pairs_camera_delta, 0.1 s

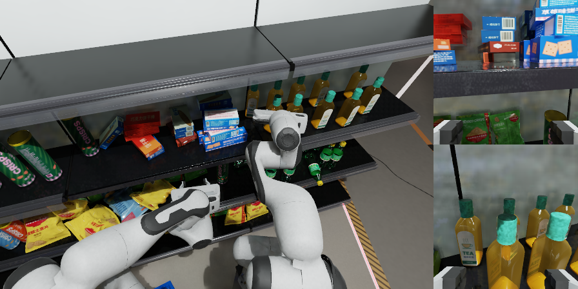R 249 -130 957, 13 -41 90, 99 10 -10, 65. L -95 163 1007, -17 -61 77, 99 -11 13, 77. Camera 1248, -1 -66 -75

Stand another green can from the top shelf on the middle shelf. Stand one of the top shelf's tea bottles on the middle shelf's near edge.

R: position x=+0 y=+0 z=+0 rotation rx=+0.1 ry=+0.1 rz=+0.1 grip=+1 | L: position x=-60 y=-28 z=-57 rotation rx=+0.3 ry=-2.6 rz=-5.6 grip=+1
